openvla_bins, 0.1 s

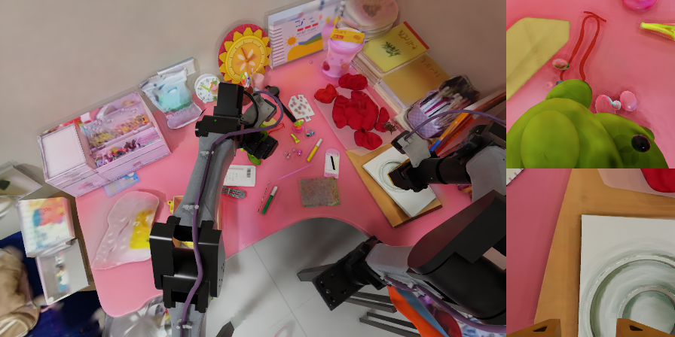R 370 9 661, -25 3 97, 82 -53 23, 21. L 12 -96 716, 42 -9 90, 74 61 -28, 92. Camera 702, 0 -40 -92

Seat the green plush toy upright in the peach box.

128 128 128 128 128 128 60 128 128 128 128 128 128 253
